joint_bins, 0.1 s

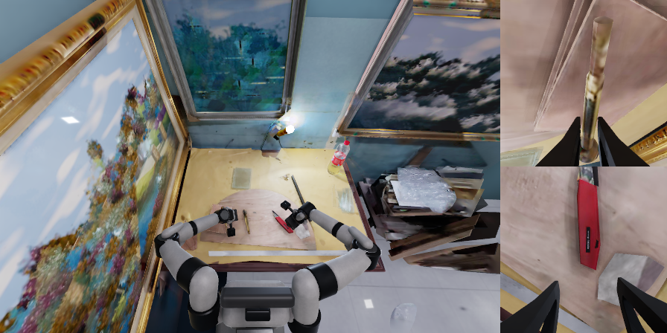R joints -61 59 -73 -103 66 54 -5, 405 -224 127, 15 14 -98, 64 -77 -1, 49. L joints -54 40 -76 -95 -64 -13 -70, 461 155 68, 31 32 -90, -28 93 23, 14. Camera -57 30 1223, 62 -2 -79, -1 -100 2

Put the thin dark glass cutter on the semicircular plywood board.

128 128 128 128 128 128 128 142 128 126 128 127 128 128 127 0
